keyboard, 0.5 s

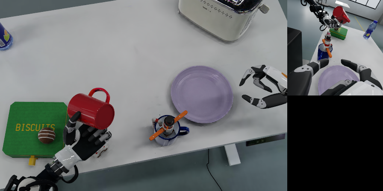R 251 724 304, -95 24 -17, -24 -27 93, 24, tips -8 109 204, -9 156 207, -16 119 145, -37 124 145, -55 128 144. L -131 734 243, 27 -86 44, 68 49 54, 69, tips -16 101 185, -14 195 188, 1 134 131, 21 141 129, 39 150 128. Camera 948, 0 93 37, 100 0 0

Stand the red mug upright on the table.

R> z6 L> d20 f2 s5 i2 e3 j8 x44
